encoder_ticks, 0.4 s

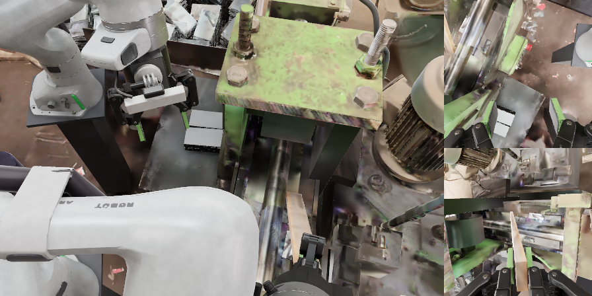R joints 17 -27 -36 -126 19 114 -1, 482 -397 437, 34 46 -82, -28 -79 -55, 16. L joints -55 -20 3 -128 -10 125 33, 294 -125 409, 6 -34 -94, -98 -18 0, 74. Camera 347 -490 974, 7 48 -87, 99 -14 0
2236,1743,1640,610,2263,3349,2038,16,1423,1816,2077,588,1936,3465,2421,74

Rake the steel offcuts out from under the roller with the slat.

2242,1744,1637,609,2271,3348,2036,0,1423,1816,2077,588,1936,3465,2421,75
